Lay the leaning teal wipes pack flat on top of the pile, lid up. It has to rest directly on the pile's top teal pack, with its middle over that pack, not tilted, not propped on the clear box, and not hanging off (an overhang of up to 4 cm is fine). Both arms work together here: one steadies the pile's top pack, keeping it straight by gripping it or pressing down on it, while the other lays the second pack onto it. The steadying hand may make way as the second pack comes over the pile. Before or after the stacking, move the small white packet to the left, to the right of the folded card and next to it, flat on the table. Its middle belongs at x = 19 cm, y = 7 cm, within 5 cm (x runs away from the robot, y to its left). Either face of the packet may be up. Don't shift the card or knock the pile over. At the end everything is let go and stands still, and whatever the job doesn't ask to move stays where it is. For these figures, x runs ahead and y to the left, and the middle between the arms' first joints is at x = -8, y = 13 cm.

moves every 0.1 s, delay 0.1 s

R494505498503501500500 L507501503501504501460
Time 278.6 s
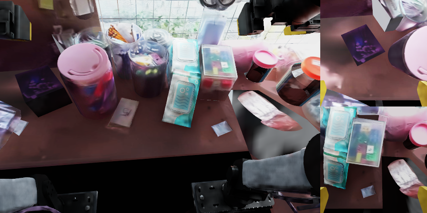C556 R562564346495587548599500510093 L426564330497588547600499509093

R487510496506503500500 L515502505502509502460
R475519492514506500500 L533504512504520505460
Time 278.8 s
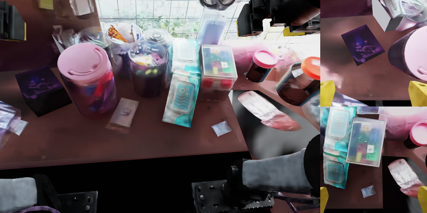C556 R559569344494588547599501511093 L429566331499589546600499505049

R467519491522509499500 L548504517507530507460
R464518492528513499500 L561502521511539509462
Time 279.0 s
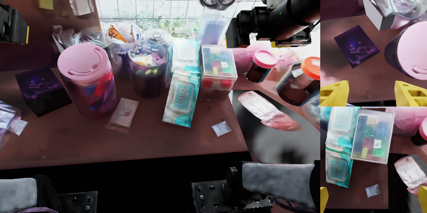C556 R551576339495585552599499512093 L437568334504588547599501488017

R467515499532517500500 L566500523514543510482
R469514505533520502500 L569499526516545511500
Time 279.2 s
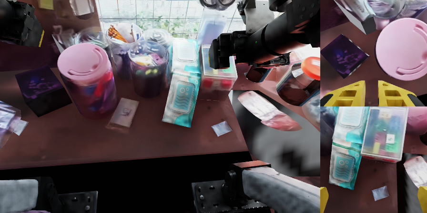C556 R545580336495581559599497512093 L445570336509587548596505472004

R471514506534523503500 L571499528517547510500
R472511506535525505500 L573501533517547510500
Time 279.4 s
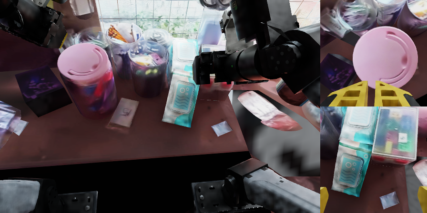C556 R538587334498574567599494509093 L456570339517585551586513450004

R474510505536526506500 L576507538515547510500
R479510506535526508500 L579513545513544509500
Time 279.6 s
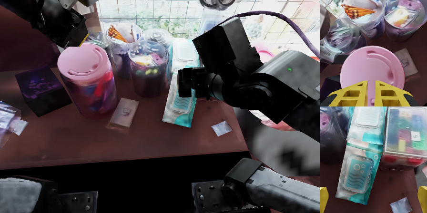C556 R531593332502565576600493504093 L467572344524583550571521432004

R482512506533525508500 L580512550514541507500
R488516509528521508500 L576507556515535504500
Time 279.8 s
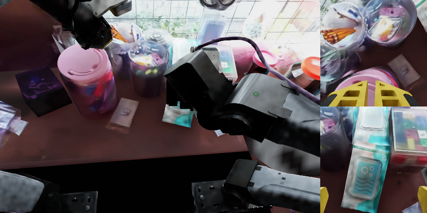C556 R527598332507555583600493496093 L479578351529585545554525419004

R492518510524518508500 L574503559516531502500
R499518513520514509500 L572504560515526501500
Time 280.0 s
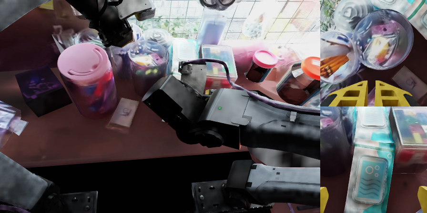C556 R524605332513549586599493489093 L489582360533583544540530413004

R500517514516510508500 L571507560514524501500
R501519514512506507500 L571512554511522500500
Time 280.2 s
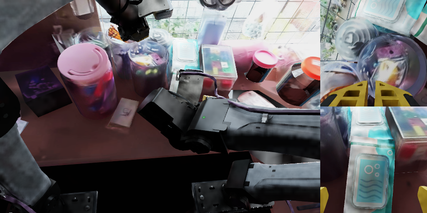C556 R524611334516544588599497484093 L502586372537581545527537411004

R501520515510505506500 L570515549509520500500
R502517516509504504500 L567521531504517499500
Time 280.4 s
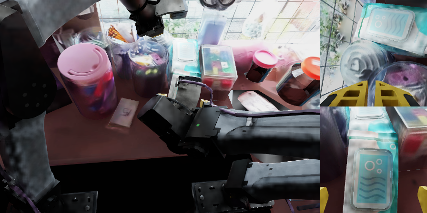C556 R525615335516543589598499483093 L509588379539580545520540410004

R501514517507503503500 L564525516500515498500
R500507516507502503500 L558531500495511498500
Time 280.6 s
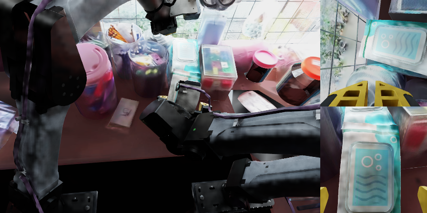C556 R525620337517541589598499481093 L519593384542579544514542410004

R499504514506501503500 L554534494493509498500
R498500509505500502500 L537538490490504499500
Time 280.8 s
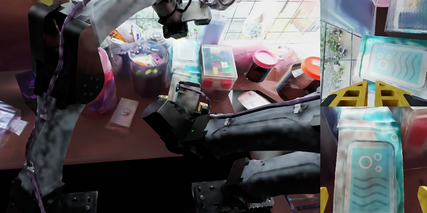C556 R525621339517540590598501480093 L530599385545580540509541409004

R498497506503500501500 L523541489487499499500
R499496504 L510534491488497499500
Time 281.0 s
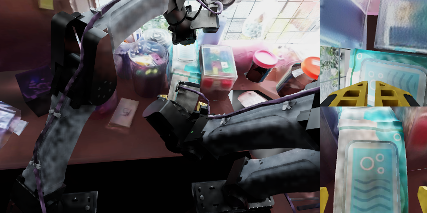C556 R524621340516539591598503481093 L532605384544582537509537407004

R501497503 L506527494491497498500
R502497502 L505522494493498498500
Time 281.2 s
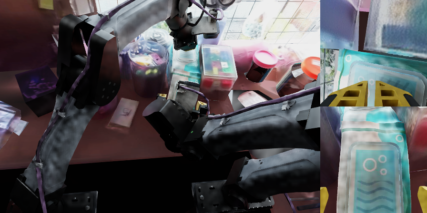C556 R524621340516539591598503481093 L532608384543583535511534407004

R503497502 L505522494494499498500
R503497502 L506514496496500497500
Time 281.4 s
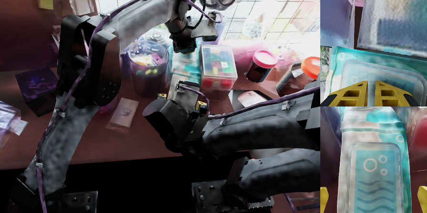C556 R524621340516539591598503481093 L532610383542584534511532406004

R503497502 L507507497498500497500
R503497502 L507506497498501497500
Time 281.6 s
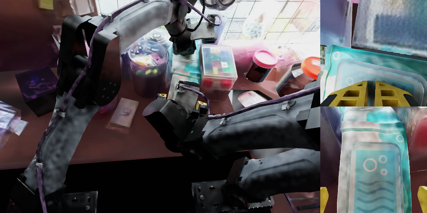C556 R524621340516539591598503481093 L532611384543584534511533406004

R502497502 L506506496497501497500
R502497502 L506505495497501498500
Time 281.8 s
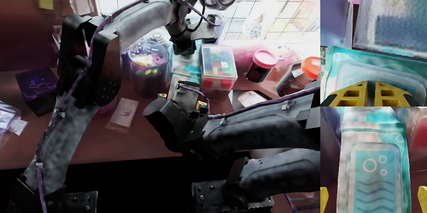C556 R525621340516539591598503481093 L532611384543584535512533406004

R501498501 L505505495497501498500
R501498501 L505505495497501498500
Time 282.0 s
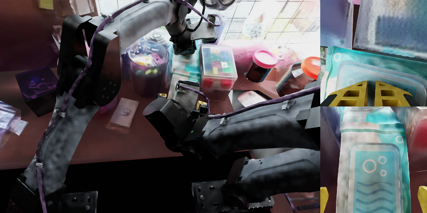C556 R525621340516539591598502481093 L532611384543583535512533406004

R501498501 L505505495497501498500
R502498501 L505505495497501498500
R502498501 L505505495497501498500
R502498501 L505505495497501498500
